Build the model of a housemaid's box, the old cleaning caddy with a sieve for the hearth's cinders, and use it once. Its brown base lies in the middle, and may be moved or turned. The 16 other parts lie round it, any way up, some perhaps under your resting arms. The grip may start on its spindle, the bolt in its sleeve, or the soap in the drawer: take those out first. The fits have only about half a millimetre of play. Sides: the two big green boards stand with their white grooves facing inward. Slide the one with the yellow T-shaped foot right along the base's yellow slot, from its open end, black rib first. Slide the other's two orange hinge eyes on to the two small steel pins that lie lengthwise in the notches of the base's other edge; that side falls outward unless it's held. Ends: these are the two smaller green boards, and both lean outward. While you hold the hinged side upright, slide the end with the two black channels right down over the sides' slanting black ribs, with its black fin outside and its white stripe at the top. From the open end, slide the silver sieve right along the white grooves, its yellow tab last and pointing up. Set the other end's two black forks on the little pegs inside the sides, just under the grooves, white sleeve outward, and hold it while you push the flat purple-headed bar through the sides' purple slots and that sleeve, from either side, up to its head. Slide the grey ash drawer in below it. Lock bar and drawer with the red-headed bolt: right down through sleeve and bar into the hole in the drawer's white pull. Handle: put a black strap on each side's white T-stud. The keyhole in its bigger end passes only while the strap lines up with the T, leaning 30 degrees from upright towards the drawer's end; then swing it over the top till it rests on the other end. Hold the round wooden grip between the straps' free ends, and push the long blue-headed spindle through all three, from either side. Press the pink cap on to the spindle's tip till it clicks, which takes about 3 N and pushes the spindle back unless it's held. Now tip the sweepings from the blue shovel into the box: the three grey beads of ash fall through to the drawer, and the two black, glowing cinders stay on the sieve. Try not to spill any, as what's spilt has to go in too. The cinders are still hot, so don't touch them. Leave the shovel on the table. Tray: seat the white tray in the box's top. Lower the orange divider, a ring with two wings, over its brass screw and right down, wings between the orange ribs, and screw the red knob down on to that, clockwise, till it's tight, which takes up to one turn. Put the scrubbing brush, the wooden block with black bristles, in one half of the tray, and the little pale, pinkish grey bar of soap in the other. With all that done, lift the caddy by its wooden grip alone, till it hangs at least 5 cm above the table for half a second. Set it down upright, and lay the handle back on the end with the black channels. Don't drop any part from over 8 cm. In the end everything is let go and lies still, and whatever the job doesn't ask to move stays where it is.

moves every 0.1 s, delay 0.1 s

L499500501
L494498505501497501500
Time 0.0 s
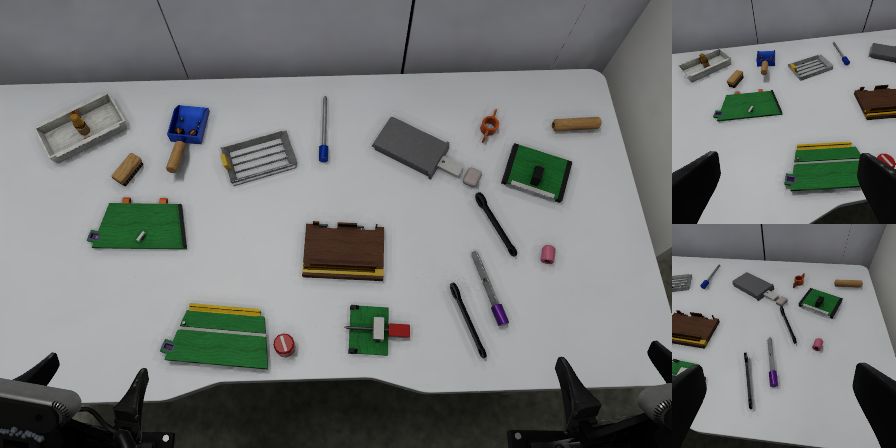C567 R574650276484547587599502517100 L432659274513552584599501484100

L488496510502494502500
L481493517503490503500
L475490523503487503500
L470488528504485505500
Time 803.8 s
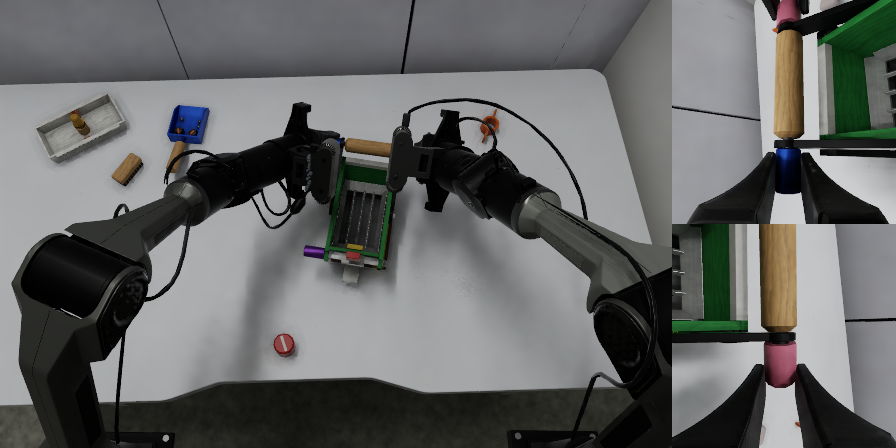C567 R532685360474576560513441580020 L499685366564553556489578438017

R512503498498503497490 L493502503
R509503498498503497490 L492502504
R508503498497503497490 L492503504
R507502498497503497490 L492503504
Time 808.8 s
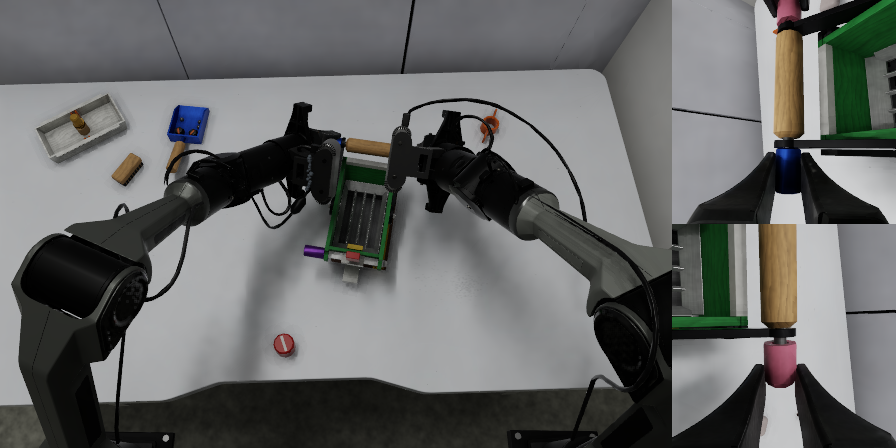C567 R534686359480578559514442581020 L499685366563553556489578438017

R497500501
R491498502502497502490 L505498498
R491498502502497502490 L505498498
R491497502502497502490 L505498498
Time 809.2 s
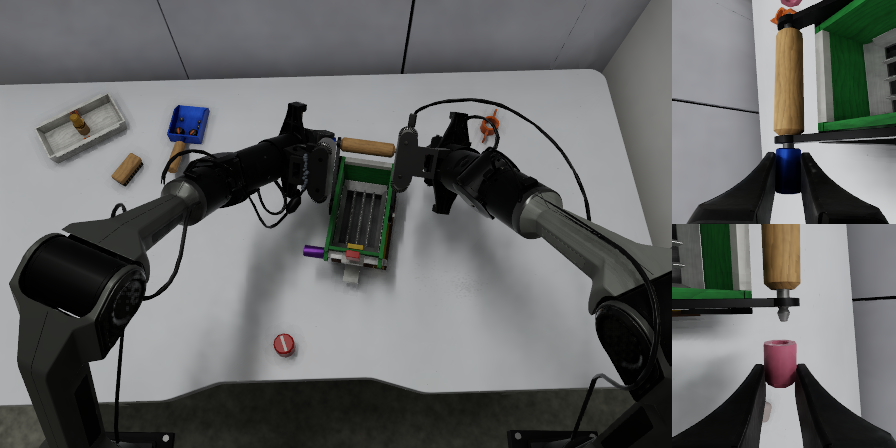C567 R537686359482580558514444581020 L497686367561555557489577438017

R490497502502498502490 L505498498
R490497502502498502490 L505498498
R490497502502498502490 L504498498
R489497502502498502490 L504498498
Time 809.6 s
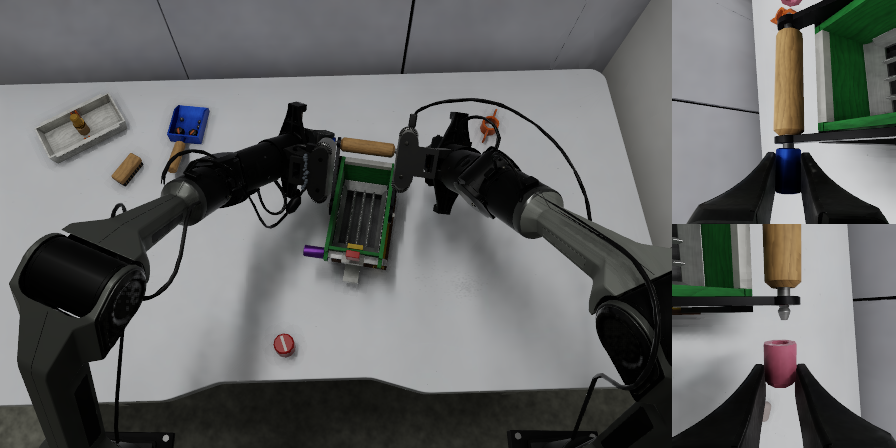C567 R537687359482580558514444582020 L497686367561555557489577438017

R490497502502498502490 L504498498
R490497502502498502490 L504498498
R486496502502498502490 L504498498
R482495503502498502490 L504498498
R481494504502498502490 L503498499
R482495503502497502490 L502499499
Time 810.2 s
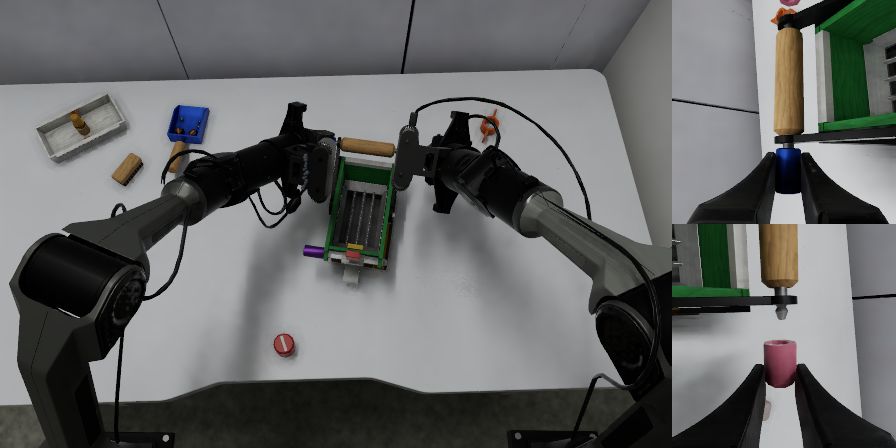C567 R537686359483580558515444581020 L497686367562554557489577438017

R484498502502497502490 L502499500
R488501501502497501490 L502499500
R492501501502497502490 L502499500
R494502500502497502490 L502499500
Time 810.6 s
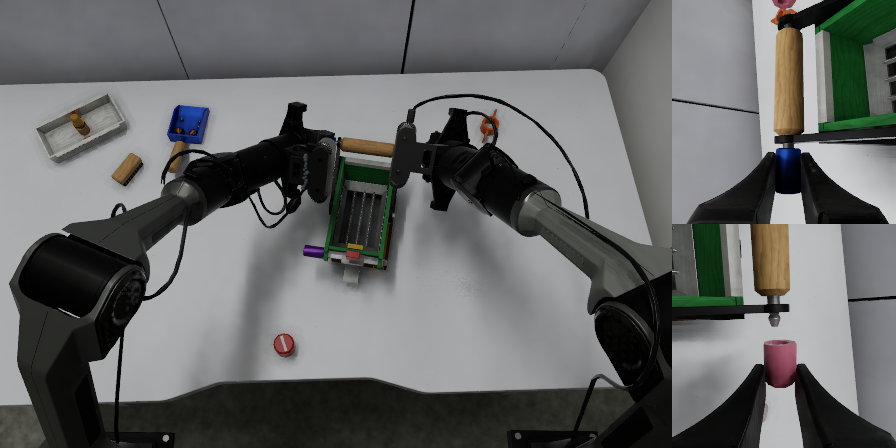C567 R536685359483579559515443581020 L497686367562554557489577438017

R496502500502497502490 L502498500
R494500501502497502490 L502499500
R491498502502497502490
R489496502503497503490
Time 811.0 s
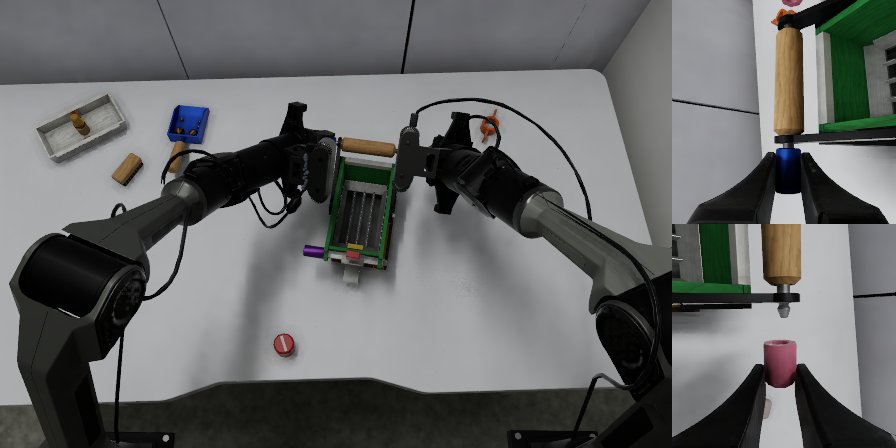C567 R537687359483580558514444582020 L497686367562554557489577438017

R489496502503497503490
R489496502503497503490
R489496503503497503490
R489496503503497503490
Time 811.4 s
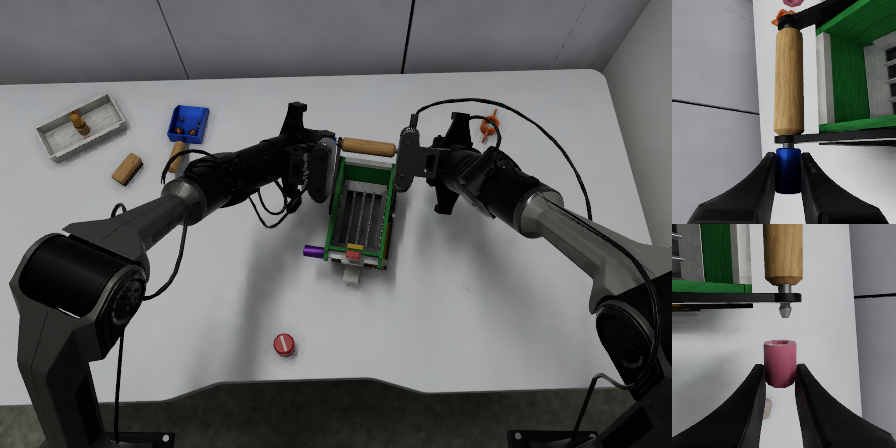C567 R537687358483580558514444582020 L497686367562554557489577438017

R489496503503497503490
R489496503503497503490
R488495503503498503490
R488495502503498503490
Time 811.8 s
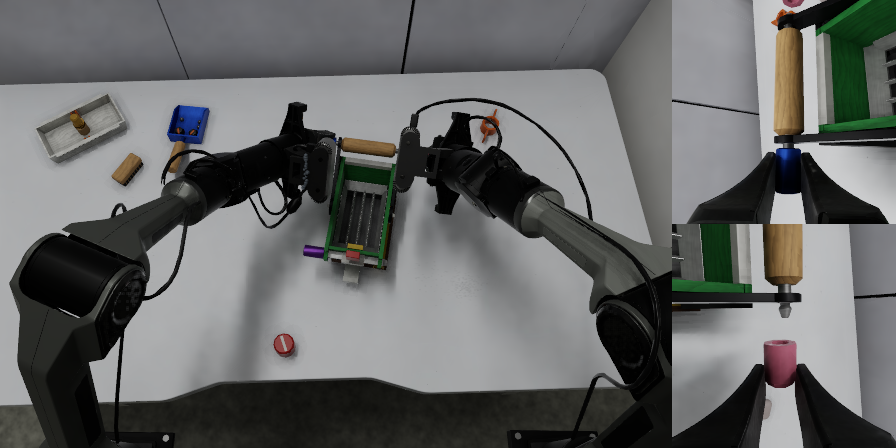C567 R537687358483580557514444582020 L497686367562554557489577438017

R489496502503498503490
R489496503503497502490
R489496502503497502490
R488495502503497502490
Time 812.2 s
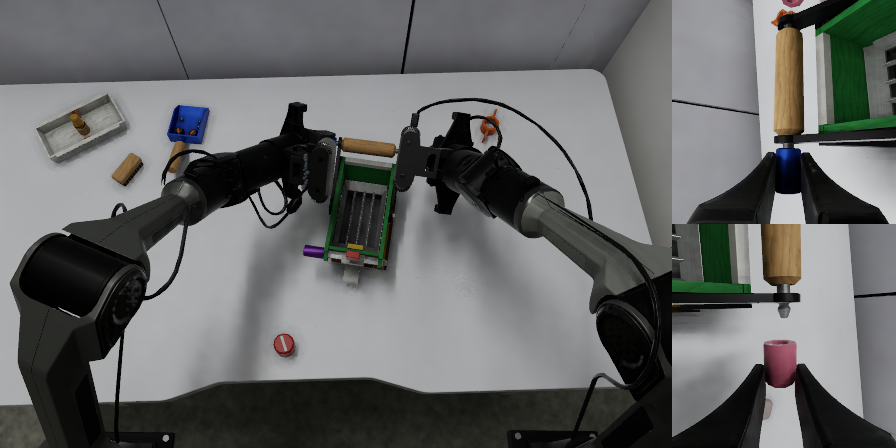C567 R537687359483580558515444582020 L498686367562554557489577438017

R488496502503497502490
R489496502503497502490
R484494503503497502490
R480493504503497502490
R478492504503497502490
R479494503502497502490
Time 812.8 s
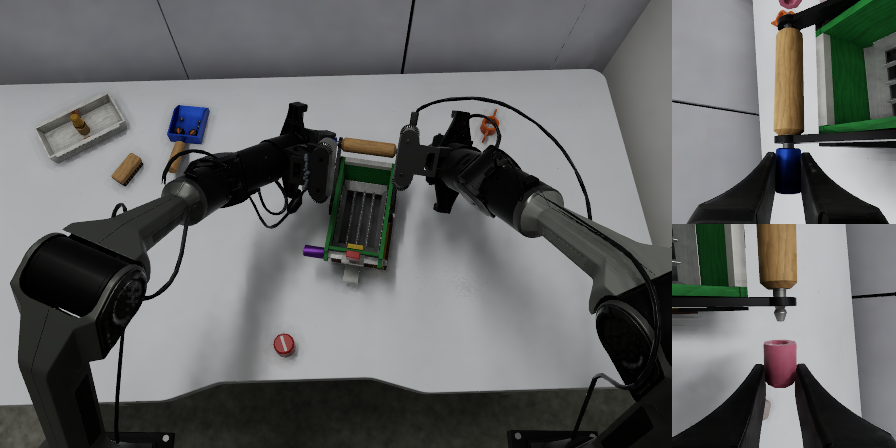C567 R537686359483580558515444581020 L498686367562554557489577438017

R483497502501497502490
R486500502501497502490
R489501501501497502490
R492502501502497502490
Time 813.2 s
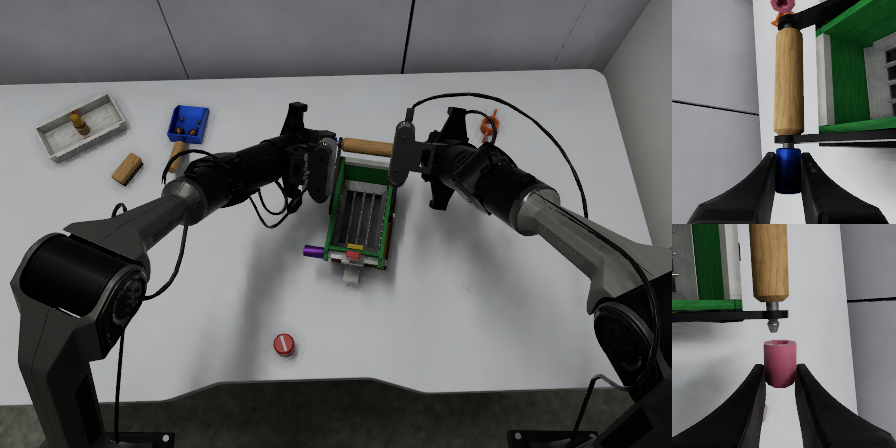C567 R535685359483579558515444581020 L498686367562554557489577438017

R495503501502497502490
R496503500502497502490
R495501501502497502490
R492499501503497502490
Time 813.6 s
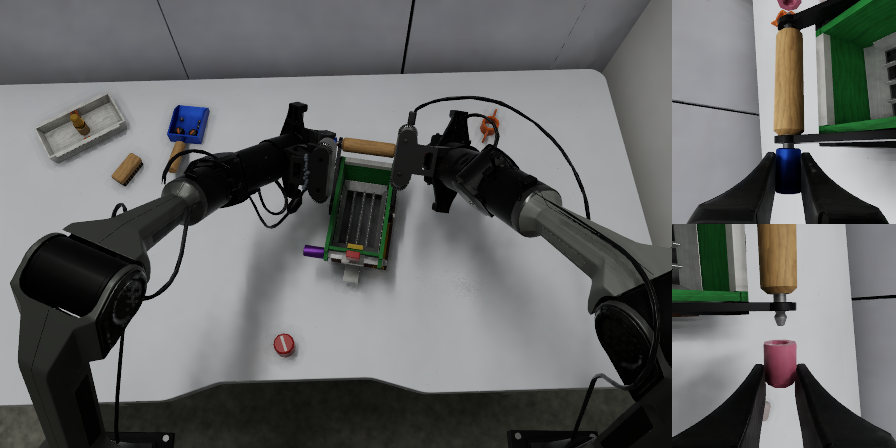C567 R537686359483580558515444582020 L498686367562554557489577438017

R490497502503497503490
R489496502503497503490
R489495503503497503490
R489495503503497503490
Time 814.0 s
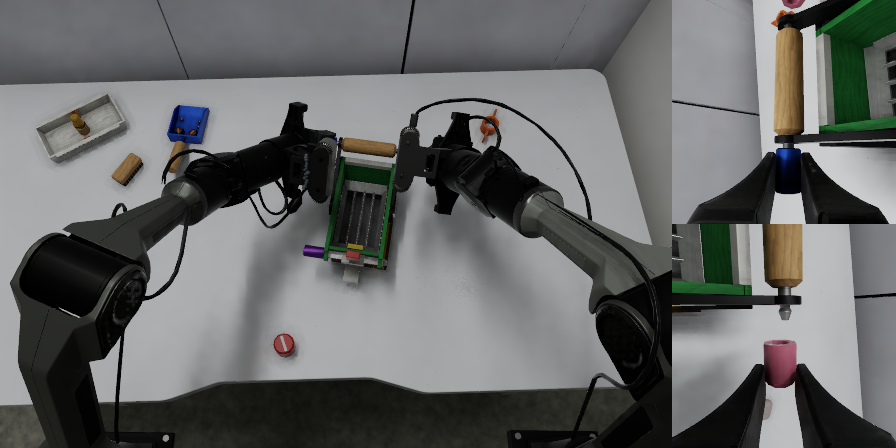C567 R537687358483580557514444582020 L498686367562554557489577438017

R489495503503497503490
R489495503503497503490
R489495503503498503490
R489495503503498503490
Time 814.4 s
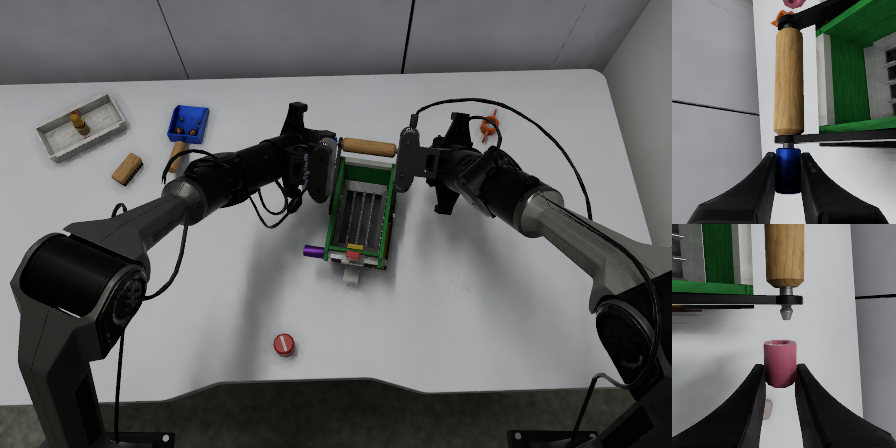C567 R537687358483580557514445582020 L498686367562554557489577438017

R489495503503498503490
R489495503503498503490
R489495503503498503490
R489495503503498503490
R489495503503498503490
R489495503503498503490
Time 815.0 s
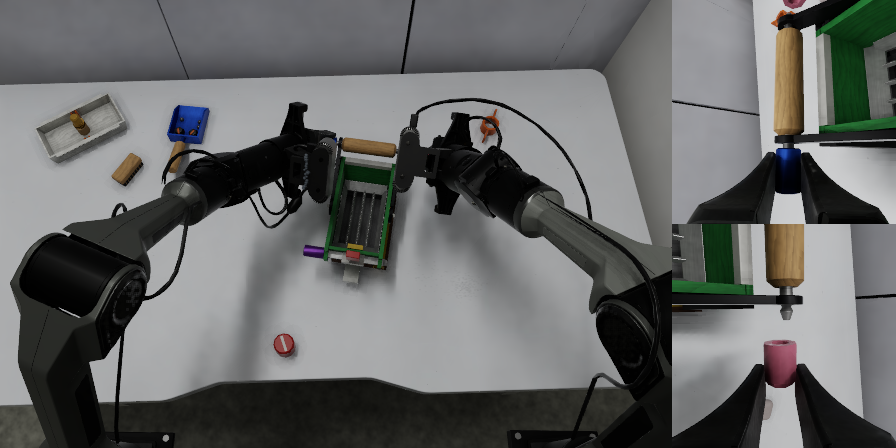C567 R537687358483580557514445582020 L498686367562554557489577438017

R490496503503498502490
R493497502502498501490
R494498501
R495499500
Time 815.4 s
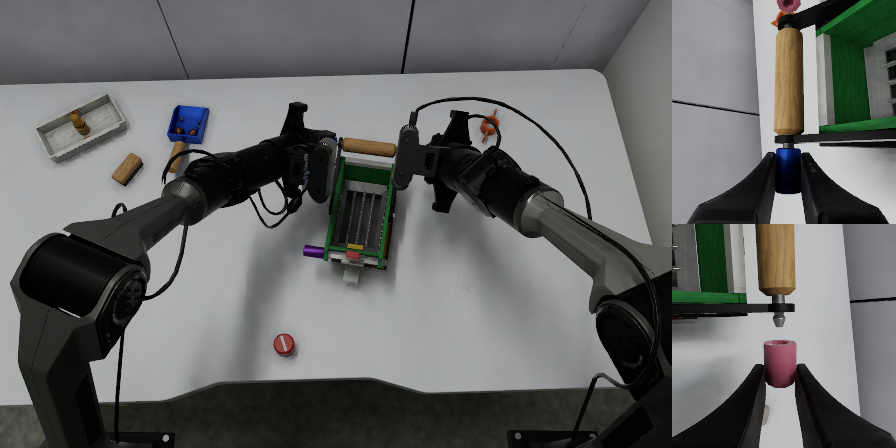C567 R536686359481579559515443581020 L498686367562554557489577438017

R495499500
R495499500
R495499500
R495499500
R496499501
R498499501
hold
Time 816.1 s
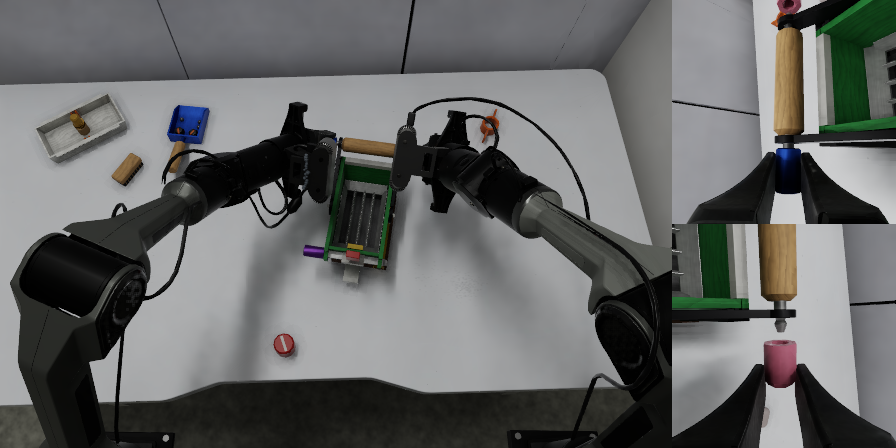C567 R535686359481579559514443581020 L498686367562554557489577438017

hold
hold
R498502502
R496504503500501499490
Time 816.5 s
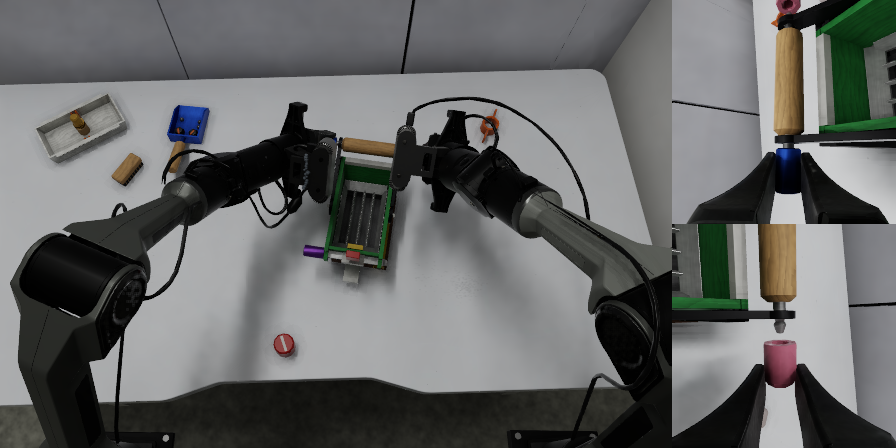C567 R535686359480578559514443581020 L498686367562554557489577438017

R496504502
R498505501
R501505500
R501505499
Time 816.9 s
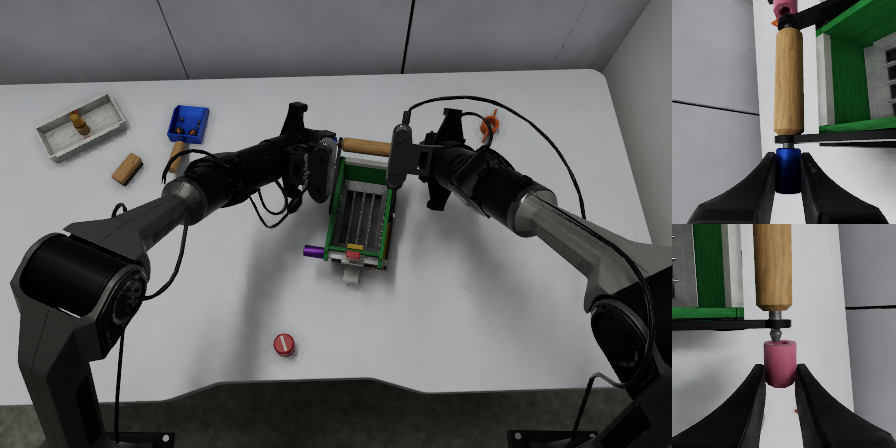C567 R534686360481578560514442580020 L498686367562554557489577438017

R501505499
R501505499
R501505499
R501505499
